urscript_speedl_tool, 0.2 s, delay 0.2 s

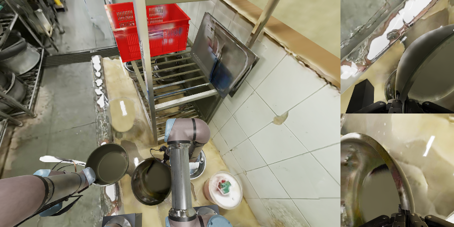R -4 1284 275, -28 92 -28, 65 40 65, 3. L -437 972 90, 39 92 4, 38 -20 90, 4. Camera 1432, 4 85 53, 100 -4 0

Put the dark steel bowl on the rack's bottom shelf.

speedl(in_tool([0.000, 0.000, 0.000, 0.00, 0.00, 0.00]), a=5) # right
rq_move(255) # right
speedl(in_tool([0.000, 0.000, 0.000, 0.00, 0.00, 0.00]), a=5) # left
rq_move(255) # left
